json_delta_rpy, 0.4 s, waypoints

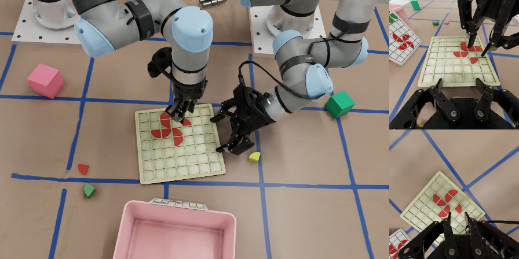R 383 36 55, -1 0 -100, -79 61 0, 40. L 421 116 10, 9 -70 -71, -99 -14 0, 89. Camera 866 10 817, -50 6 -87, 0 100 7

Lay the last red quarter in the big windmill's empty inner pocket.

{"right": {"position": {"x": 81.1, "y": -106.7, "z": -14.9}, "rotation": {"roll": 0.0, "pitch": 0.1, "yaw": -3.8}, "grip": 0.44}, "left": {"position": {"x": 0.1, "y": 0.2, "z": -0.1}, "rotation": {"roll": 0.1, "pitch": 0.0, "yaw": 0.0}}}
